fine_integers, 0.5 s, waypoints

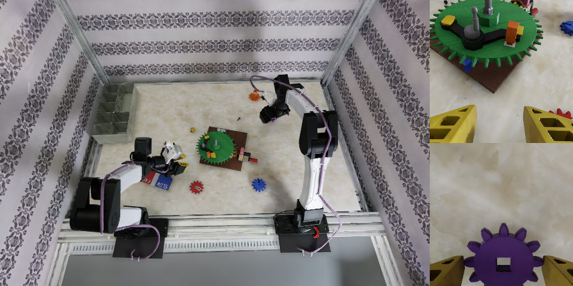R 476 -244 58, 24 12 -96, 46 -89 1, 60. L 244 144 84, 29 -84 -46, -93 -37 9, 36. Camera -177 22 957, 50 0 -87, -2 -100 -1
47621,-24427,5770,-29677,-7298,-4096,5954,24368,14383,8444,18924,-12138,10650,3569

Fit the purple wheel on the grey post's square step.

40219,-7595,15534,-26341,-14353,-3353,4850,24344,14384,8431,18923,-12132,10637,3540
